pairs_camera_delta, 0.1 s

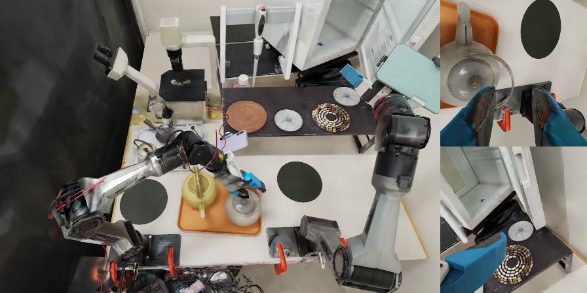R 386 -172 663, 34 -51 79, 85 53 -3, 110. L 107 142 780, 55 40 73, 83 -40 -39, 43. Camera 905, -1 -54 -84

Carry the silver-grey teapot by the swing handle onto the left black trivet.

R: position x=+0 y=+0 z=+0 grip=-1 | L: position x=+4 y=+3 z=+5 rotation rx=-0.1 ry=+0.0 rz=+0.1 grip=-1
